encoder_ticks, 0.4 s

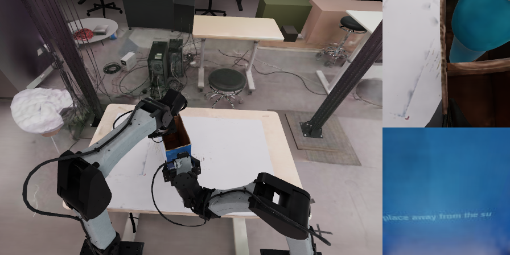R joints 67 118 59 42 46 12, 312 104 109, 92 32 -21, 33 -94 2, 96. L joints -28 102 96 -63 -25 -44, 391 181 200, 50 21 -84, 36 -93 -2, 3. Camera -90 50 796, 64 1 -77, 4 -100 2
2807,3392,2720,2523,2573,2181,96,1728,3205,3143,1332,1762,1548,3

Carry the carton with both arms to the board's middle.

2769,3294,2521,2650,2518,2141,55,1613,3268,3191,1320,1688,1418,0
